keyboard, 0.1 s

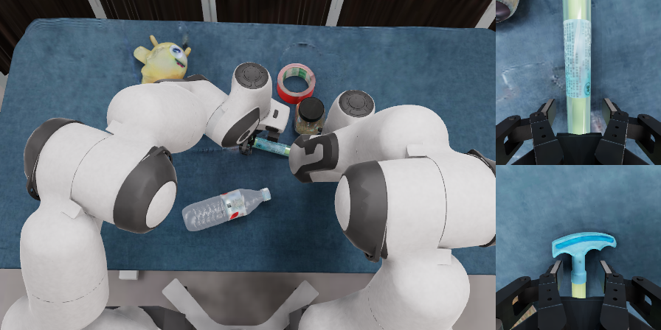R 213 1144 428, 0 100 0, -28 0 -96, 42. L 9 1146 490, 0 100 0, -28 0 -96, 56. Camera 1173, 0 94 34, 100 0 0

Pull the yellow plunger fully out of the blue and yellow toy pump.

L> r2
